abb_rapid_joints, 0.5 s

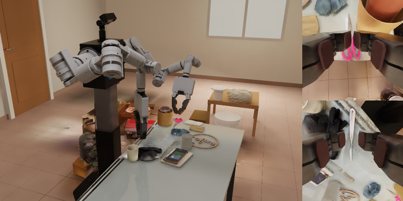R joints -150 -73 -34 105 -65 62 -147, 342 -204 80, -1 0 -100, -61 79 1, 41. L joints -117 -68 100 -92 118 -108 -111, 450 253 66, -5 -55 -83, -99 10 -1, 20. Camera 939 -1681 895, -32 88 -34, 94 34 0
T_ROB_R: MoveAbsJ [-149.8,-72.9,-34.1,105.0,-64.9,62.0,-147.4], vmax, fine, tool0;
T_ROB_R: g_MoveTo 41.3;
T_ROB_L: MoveAbsJ [-117.4,-67.8,100.3,-92.3,118.0,-107.6,-110.6], vmax, fine, tool0;
T_ROB_L: g_MoveTo 19.8;

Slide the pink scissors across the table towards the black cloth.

T_ROB_R: g_MoveTo 40.6;
T_ROB_L: MoveAbsJ [-111.6,-67.4,98.6,-93.0,120.2,-103.3,-109.1], vmax, fine, tool0;
T_ROB_L: g_MoveTo 20.0;
